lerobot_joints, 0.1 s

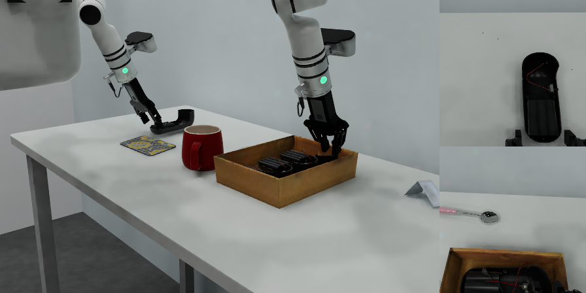R joints 55 84 -151 -55 69 38 40, 512 -257 70, 43 3 -90, 4 -100 -1, 20. L joints -25 -95 120 79 -29 -56 -37, 438 267 41, 47 -1 -88, -5 -100 -1, 62. Camera -302 -812 362, 65 71 -29, 74 -68 0
{"right_j1.pos": 55.1, "right_j2.pos": 83.9, "right_j3.pos": -151.4, "right_j4.pos": -54.6, "right_j5.pos": 69.3, "right_j6.pos": 38.0, "right_j7.pos": 39.8, "right_grip.pos": 32, "left_j1.pos": -25.4, "left_j2.pos": -95.3, "left_j3.pos": 120.2, "left_j4.pos": 78.6, "left_j5.pos": -28.8, "left_j6.pos": -56.4, "left_j7.pos": -36.6, "left_grip.pos": 100}

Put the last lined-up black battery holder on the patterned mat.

{"right_j1.pos": 56.3, "right_j2.pos": 77.7, "right_j3.pos": -150.8, "right_j4.pos": -63.6, "right_j5.pos": 70.5, "right_j6.pos": 43.9, "right_j7.pos": 43.4, "right_grip.pos": 42, "left_j1.pos": -27.9, "left_j2.pos": -96.9, "left_j3.pos": 120.3, "left_j4.pos": 72.4, "left_j5.pos": -30.1, "left_j6.pos": -53.0, "left_j7.pos": -34.5, "left_grip.pos": 100}
